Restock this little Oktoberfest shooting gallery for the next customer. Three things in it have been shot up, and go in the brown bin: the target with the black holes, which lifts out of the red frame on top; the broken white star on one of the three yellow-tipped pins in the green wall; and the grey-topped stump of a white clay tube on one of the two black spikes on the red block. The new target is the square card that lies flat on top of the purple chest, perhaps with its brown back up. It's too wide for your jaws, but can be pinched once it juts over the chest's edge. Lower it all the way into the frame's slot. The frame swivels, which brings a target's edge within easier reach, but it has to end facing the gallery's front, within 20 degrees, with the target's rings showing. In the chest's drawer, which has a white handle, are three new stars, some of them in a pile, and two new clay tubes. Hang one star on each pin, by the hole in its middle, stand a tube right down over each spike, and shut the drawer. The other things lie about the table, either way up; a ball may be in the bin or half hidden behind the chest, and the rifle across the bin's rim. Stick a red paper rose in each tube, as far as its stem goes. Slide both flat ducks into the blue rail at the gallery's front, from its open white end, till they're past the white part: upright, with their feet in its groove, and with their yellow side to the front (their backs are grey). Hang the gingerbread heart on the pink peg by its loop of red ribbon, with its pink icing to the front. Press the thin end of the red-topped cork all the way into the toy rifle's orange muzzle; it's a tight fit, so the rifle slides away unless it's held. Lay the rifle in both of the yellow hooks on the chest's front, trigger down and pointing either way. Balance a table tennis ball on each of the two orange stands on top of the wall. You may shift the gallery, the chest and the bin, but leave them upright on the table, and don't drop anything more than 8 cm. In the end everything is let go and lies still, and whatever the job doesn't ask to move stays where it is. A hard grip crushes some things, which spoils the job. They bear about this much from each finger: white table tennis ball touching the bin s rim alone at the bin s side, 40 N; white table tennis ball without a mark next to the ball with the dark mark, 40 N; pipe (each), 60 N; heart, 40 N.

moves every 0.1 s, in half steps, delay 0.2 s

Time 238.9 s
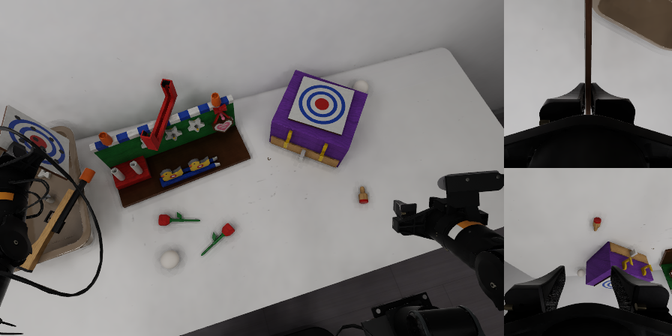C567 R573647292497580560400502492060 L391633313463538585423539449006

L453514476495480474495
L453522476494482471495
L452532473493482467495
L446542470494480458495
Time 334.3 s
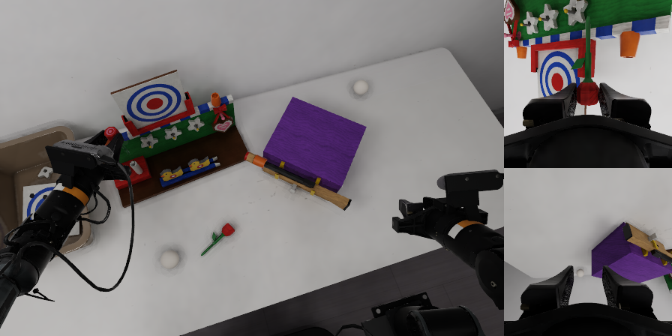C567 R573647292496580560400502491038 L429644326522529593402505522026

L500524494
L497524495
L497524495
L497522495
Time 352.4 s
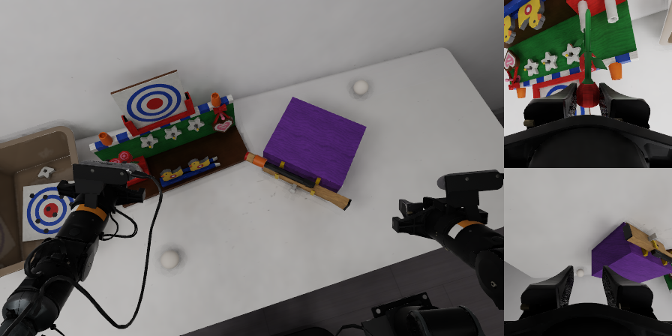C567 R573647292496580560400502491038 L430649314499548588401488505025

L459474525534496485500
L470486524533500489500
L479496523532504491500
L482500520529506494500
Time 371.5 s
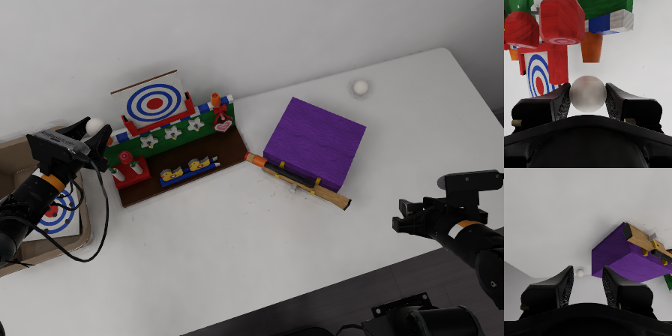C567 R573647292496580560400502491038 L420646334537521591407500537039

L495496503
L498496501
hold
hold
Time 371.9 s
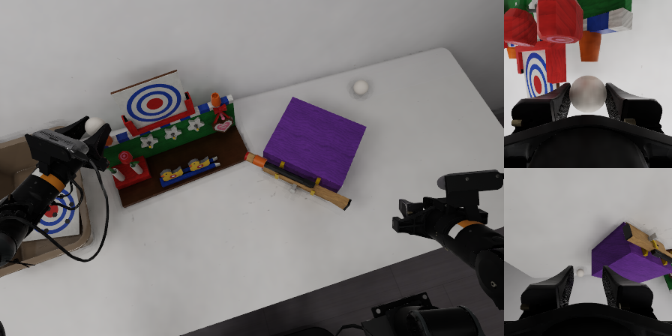C567 R573647292496580560400502491038 L420646335536521591407501536039

L498502501
L498508501
L498512499
L498514499
L500514500
L501516498
L501514498
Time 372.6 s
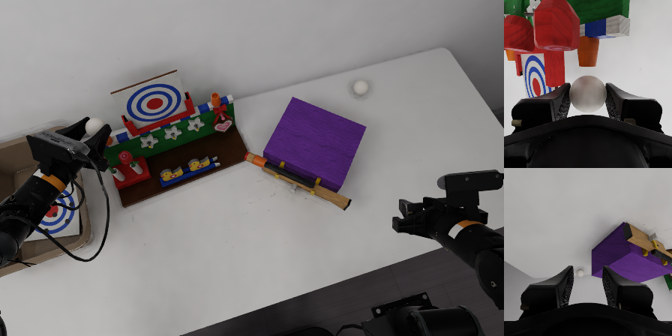C567 R573647292496580560400502491038 L419647335536520591407501536039

L501510498
L501506496
L503504497
L503504497
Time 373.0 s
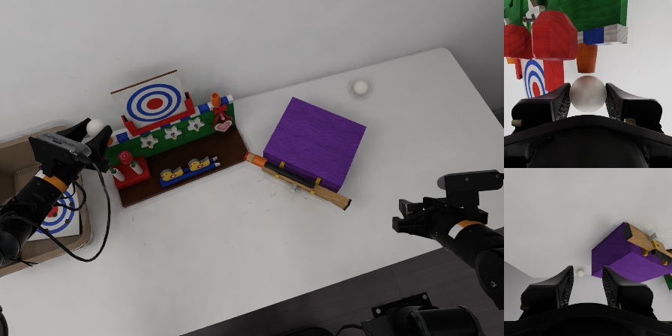C567 R573647292496580560400502491038 L419649335536520591407500536039

L501504496
L502504499
hold
hold
hold
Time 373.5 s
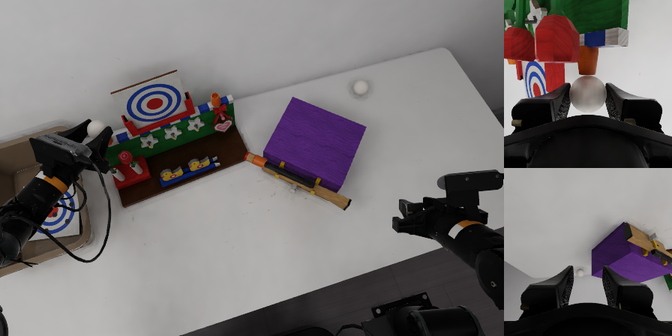C567 R573647292496580560400502491038 L419649335536520591407501536039

L500500500499500502517
L500500500499500502517
L500500500499500502510
hold
hold
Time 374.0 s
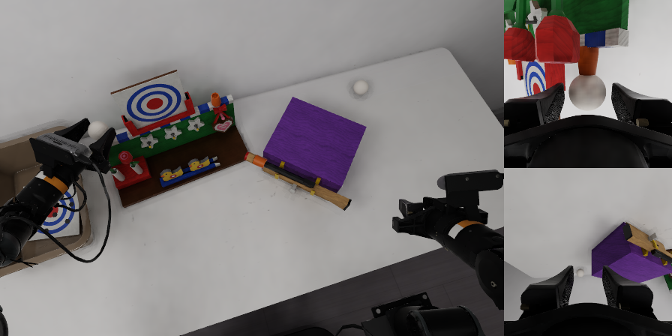C567 R573647292496580560400502491038 L419649335536520591407501536055

hold
hold
hold
hold
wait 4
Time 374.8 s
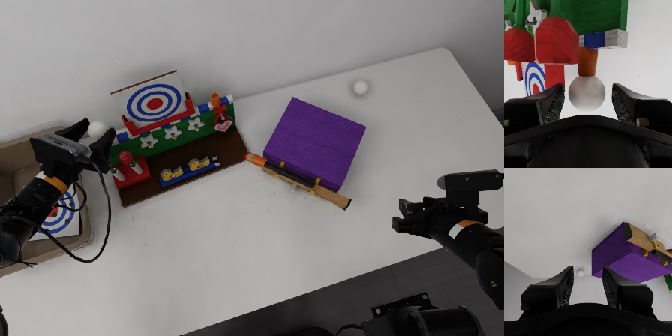C567 R573647292496580560400502491038 L419650335535521591407500536055

R500500500500502500521 L492494477
R500500500500502500520 L483490453
R500500500500500500510 L477486431499496498500
R502500499 L476484420497490495500
L485486439499492496500
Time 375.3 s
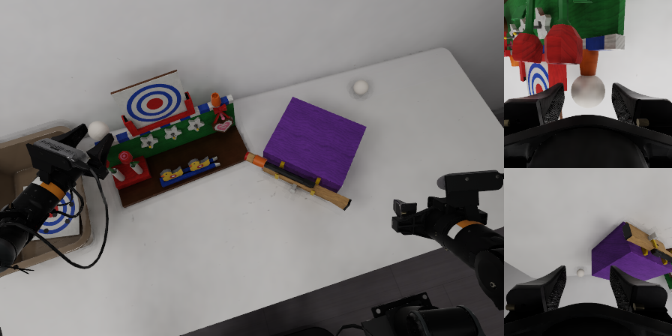C567 R573647292496580560400501492058 L418650332535522591407501536055

R497494524498498501500 L495490446495482496500
R494488548496496501500 L499492448488470497500
R497494572492496500500 L496494443486464498500
R502508584486496498500 L492496443485464500500
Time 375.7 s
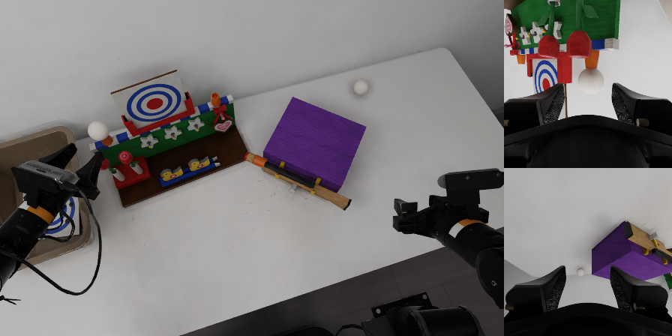C567 R573646293496580560400502491059 L416648319528525593404503528055

R506518579484496497500 L490498451487468500500
R508522578486494498500 L485498452487472502500
R510528580486494498500 L484496449487472502500
R510530584486494498500 L483496445486472504500
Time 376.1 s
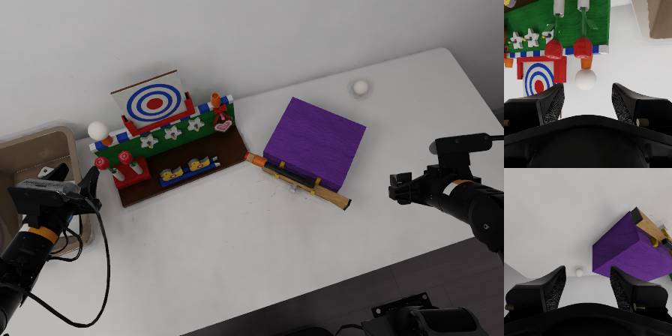C567 R573647306496584554401503488059 L414647309510533594401503510055

R507524561490496499500 L487498461491480502500
R507522562494496500500 L484498456489480503500
R506524571496496501500 L482496449489478503500
R507526583496496501500 L479496437486474504500
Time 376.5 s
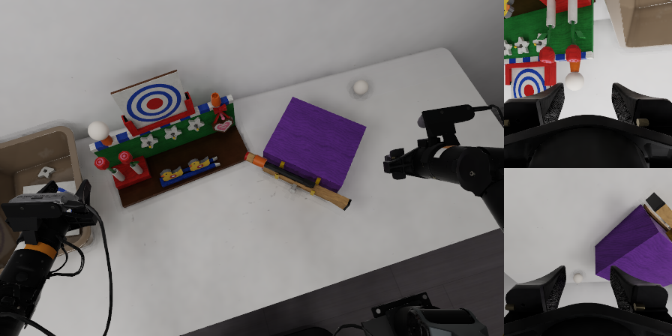C567 R575651317496588547401503485059 L412646302498539592400501497055

R507520562 L483498453489480501500
R504520564499496502500 L482498449489480503500
R504522570499496502500 L480496440487480500500
R504524585501494502500 L475496428485476502500
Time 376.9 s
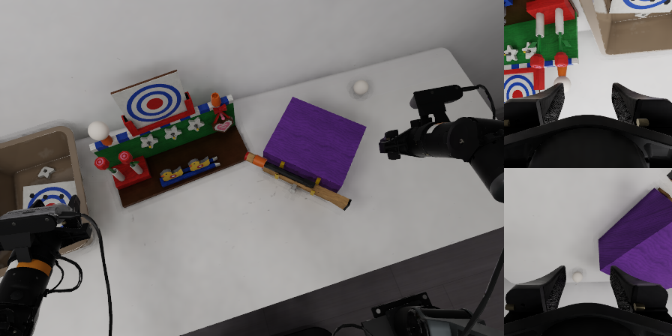C567 R575654329495589545402503482059 L409645292484545588401496484055

R502520563 L480498448489480501500
R502520563501496502500 L479498444487480500500
R502522571503496503500 L478496435485478500500
R502524584505496504500 L475494422484476497500
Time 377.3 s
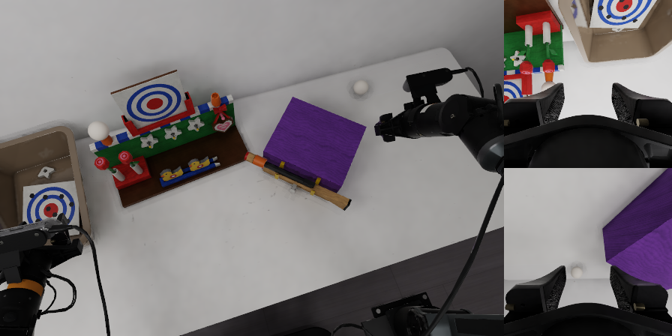C567 R575657340493589545402503479059 L405644282474551582404493474055

R503520561 L482498440487482496500
R503520561505498504500 L489500440485486495500
R504522570507498504500 L490498435483486493500
R504526585509498505500 L491496424481484492500
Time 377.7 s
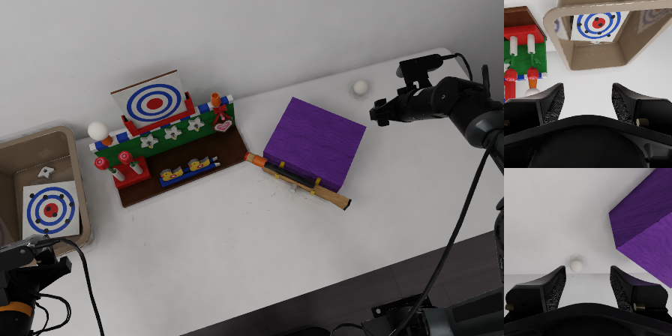C567 R575660350491588547403502476059 L402642272464556575408490463055

R505522562507498504500 L494496444488486492500
R507526561507498504500 L503496447486488490500
R509530567507498504500 L511494443487490488500
R511534576509500505500 L514494438486490485500
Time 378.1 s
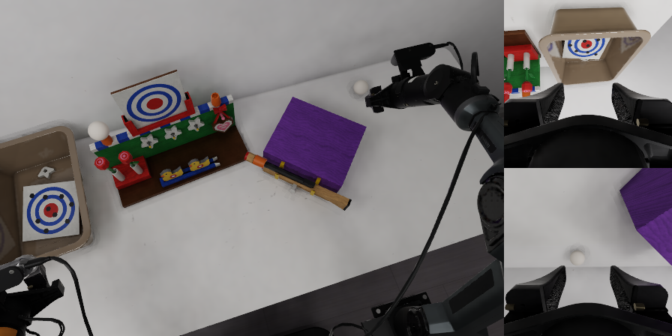C567 R575663362488586550403501475059 L402643261461564566410488458055

R510530559507500504500 L512494451489492488500
R512530545 L519498464493496489500
R512530537 L521500471495498490500
R513530533504500501500 L522502475497500491500
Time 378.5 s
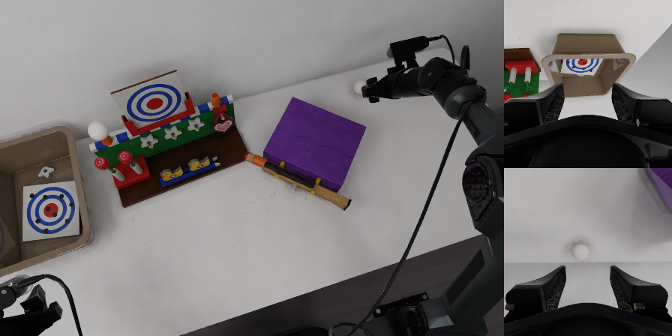C567 R575668372486583553404500473059 L404643251462572558411490455055

R513528527 L521504479497500491500
R512524522 L518504482497500491500
R511520520 L515506486496500493500
R509518517 L512506487498500493500
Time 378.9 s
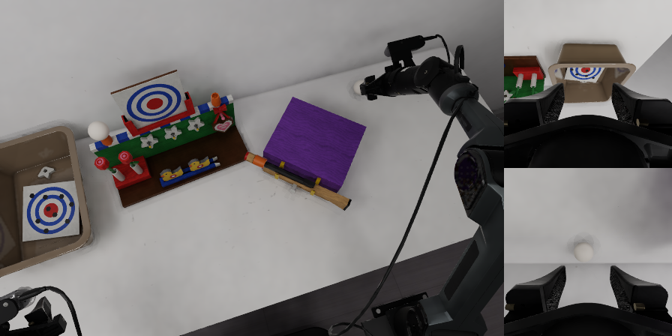C567 R576673378485583554404501472059 L408644246466576556411493455055

R510518515 L512504489498500493500
R510518515 L512506487498500493500
R510516515 L512506489498500493500
R509512511 L507504492
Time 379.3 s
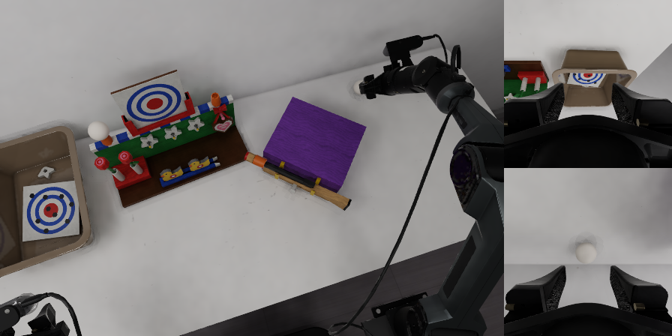C567 R577675380485582555404501472059 L409644244468578555411495455055

R507510504 L503504497
R508508502
R506508502
R506508502
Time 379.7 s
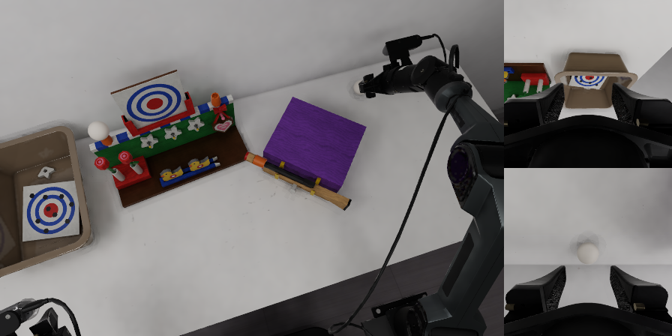C567 R577676381485582555404501472059 L411644243470578554410497456055

R506508502
R506506502
R504502501
hold
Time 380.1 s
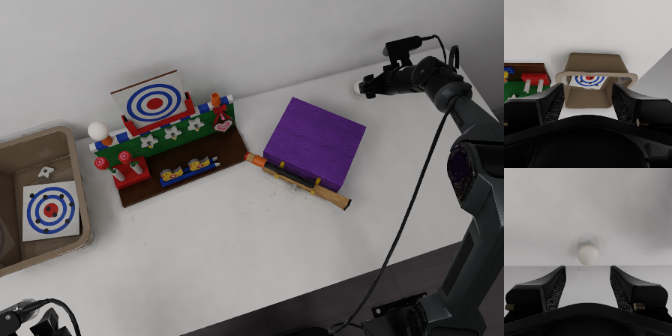C567 R578677381485582555404500473059 L411645243470578555410497456055

hold
hold
R493522517502500501500
R488540528
R486540525
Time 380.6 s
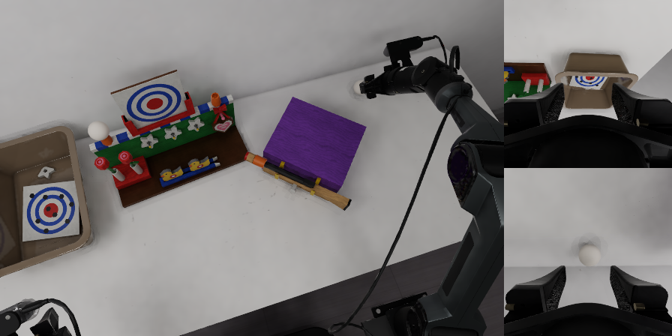C567 R578677382485582555404500473059 L411645243470578555411497455055

R485540523
R482532524
R482526524
R482524518
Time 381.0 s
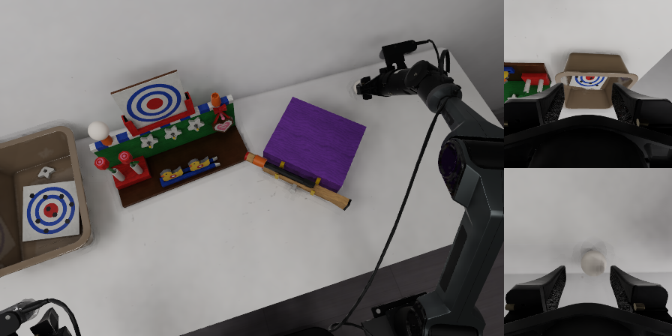C567 R578683385485582555403500474059 L411645243470578555411497455055

R486518512
R486514511
R487514509
R487514509
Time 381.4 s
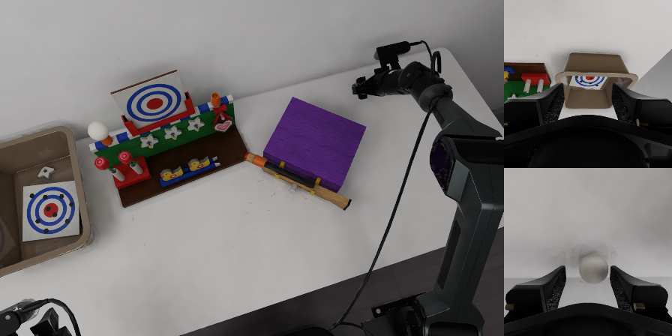C567 R577688389485582556404500474059 L411645243470578555411497455055

R487514509
R487516509
R488512507
R489508503
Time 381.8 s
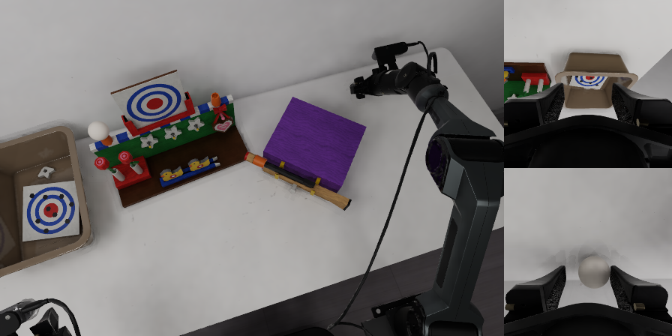C567 R577690391485581556403500474059 L411645243470578555411497455055

R489502501
R490500499
R490500497
R490502497
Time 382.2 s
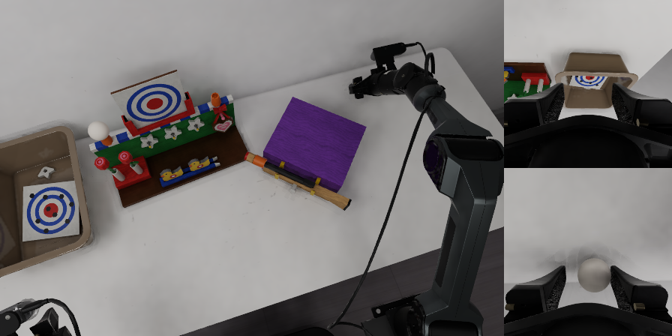C567 R576691392485581556403499474059 L411645243470578555411497455055

R490502497
R494500498
hold
hold
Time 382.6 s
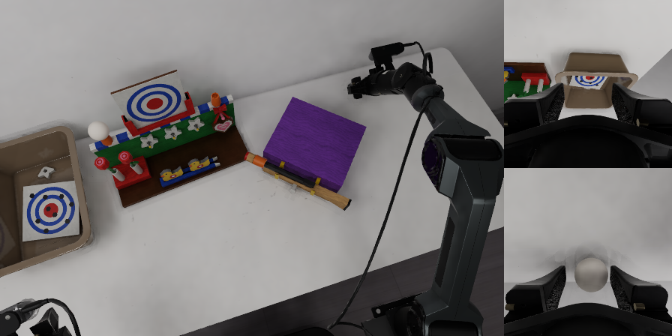C567 R576691392485581556404500474059 L411645243470578555411497455055

R501500498500498500495
R501500498500498500495
R501500498500500500492
R501500498500500500492
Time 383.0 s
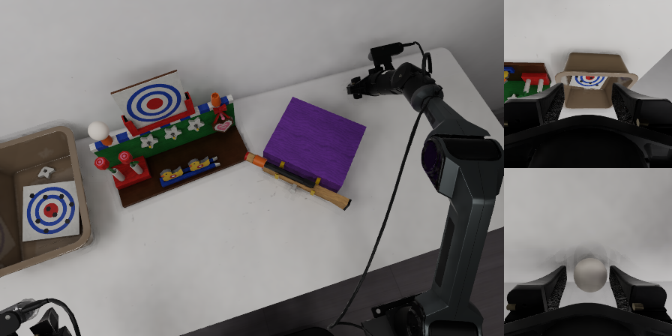C567 R575691392485582556404500473056 L411645243470578555411497455055

R501500498500500500492
R501500498500500500492
R501500498500500500492
R500500500500500500492
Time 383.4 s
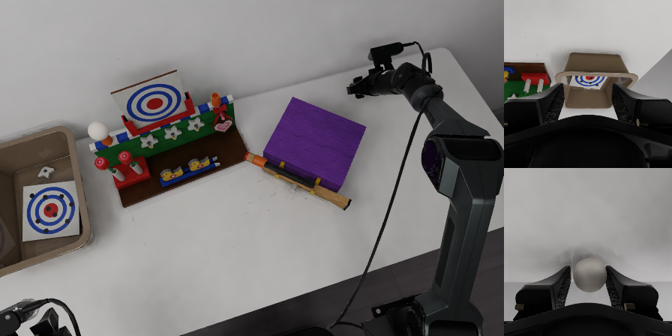C567 R575691392485582556404500473045 L411645243470578555411497455055

R500498500500500500492
R498498499500500500495
R500500500500500500495
R500500500500500500506
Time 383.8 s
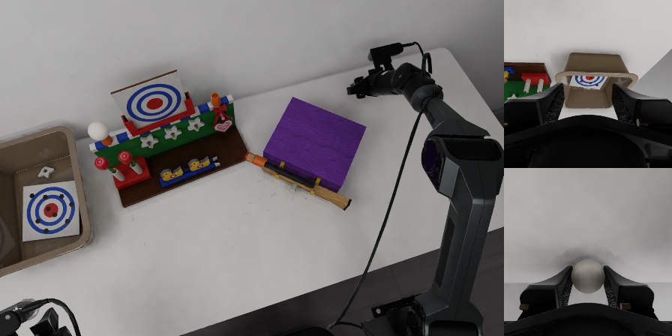C567 R575691391485582556404500473039 L411645243470578555411497455055

hold
hold
hold
R501476498
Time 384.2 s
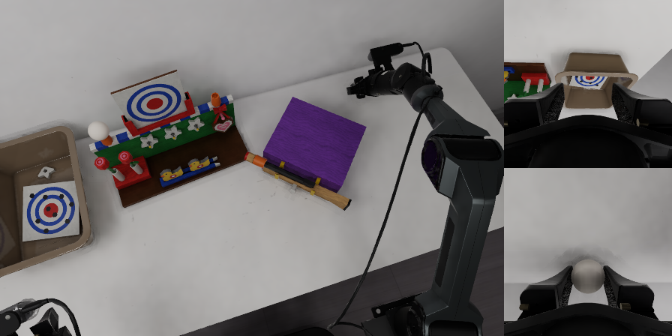C567 R575691391485582556404500473039 L411645243470578555411497455055

R499450498
R482424497504498499500
R467408499512498495500
R444418498516496494500
R426436495518496495500
R420450495520494496500
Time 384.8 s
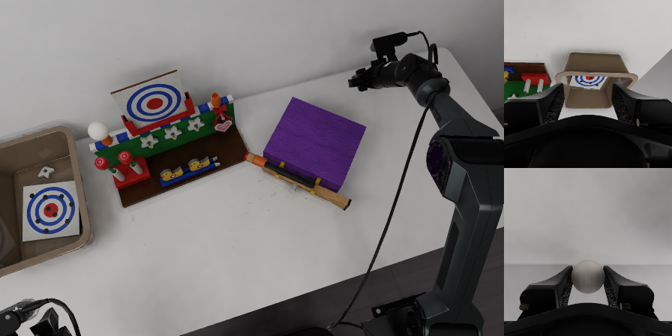C567 R572680391485580558404502472039 L411645243470578555411497455055

R420458495521496498500
R421458493523496501500
R421456493524496503500
R421456491524496505500
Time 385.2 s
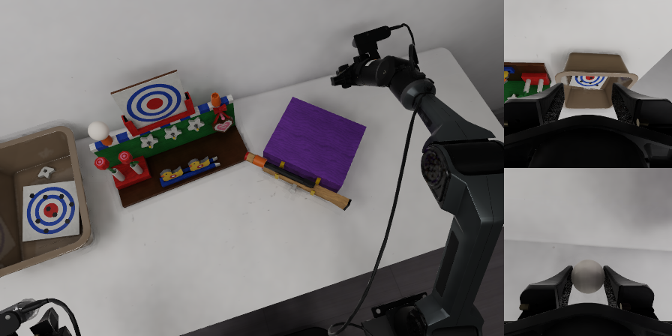C567 R559673389484575565405507469039 L411645243470578555411497455055

R420458489523496507500
R419458486522496509500
R419460484522496511500
R417460484524496511500
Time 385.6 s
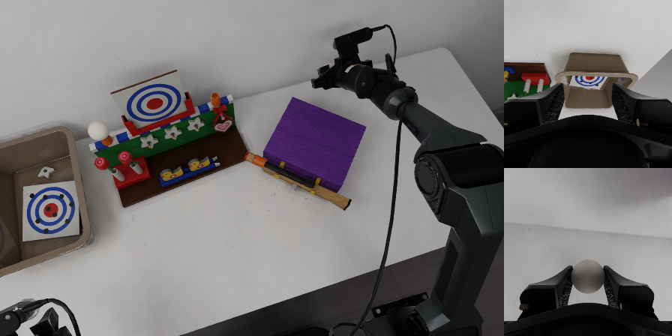C567 R546668387481567572406508467039 L411645243470578555411497455055

R417460484523496513500
R418460482523498515500
R418458480522496517500
R418458480522496519500
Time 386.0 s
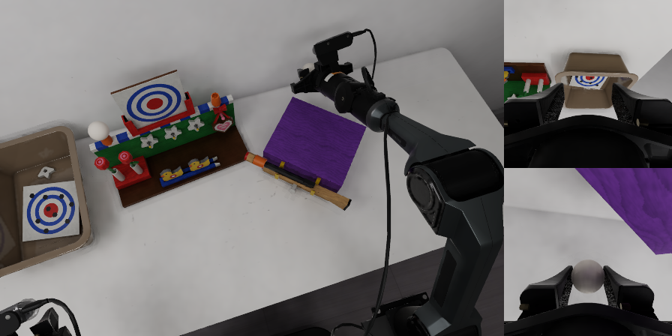C567 R532663383475557578407509464039 L411645243470578555411497455055

R419456478523494519500
R417456477524492518500
R418454476524492518500
R418452474524490518500
